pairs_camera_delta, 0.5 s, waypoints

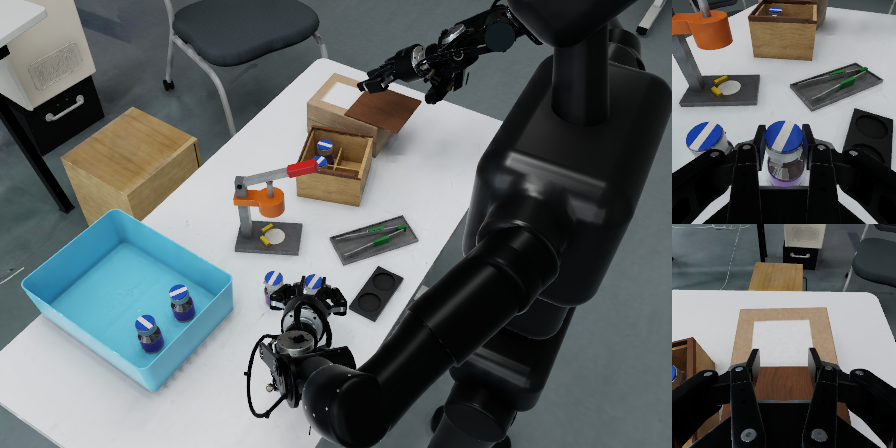R 73 -335 1514, -69 11 72, 50 -64 58, 48. L -42 111 1209, 8 -37 93, 100 8 -5, 35. Camera 1068, 1 -66 -75

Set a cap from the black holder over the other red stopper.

R: grip=-1 | L: position x=+1 y=+7 z=+7 rotation rx=-0.3 ry=+0.3 rz=-0.1 grip=-35
